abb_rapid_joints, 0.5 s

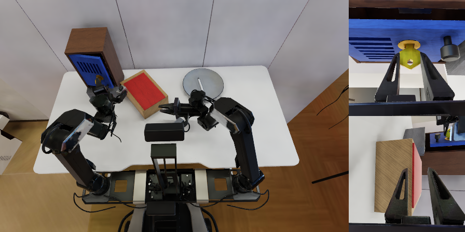R joints 36 123 -43 -68 46 -90, 306 33 98, 15 98 -15, 17 13 98, 29. L joints -20 102 -23 -79 40 89, 392 308 189, 93 36 3, 3 -1 -100, 30. Camera -158 -27 858, 49 0 -87, -1 -100 -1
T_ROB_R: MoveAbsJ [35.5,123.4,-42.8,-68.2,45.9,-90.2], vmax, fine, tool0;
T_ROB_R: g_MoveTo 28.7;
T_ROB_L: MoveAbsJ [-20.2,101.8,-23.4,-79.4,40.5,89.2], vmax, fine, tool0;
T_ROB_L: g_MoveTo 29.5;

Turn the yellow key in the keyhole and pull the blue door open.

T_ROB_R: g_MoveTo 29.5;
T_ROB_L: MoveAbsJ [-4.6,92.6,-12.0,-81.0,7.5,89.2], vmax, fine, tool0;
T_ROB_L: g_MoveTo 0.0;
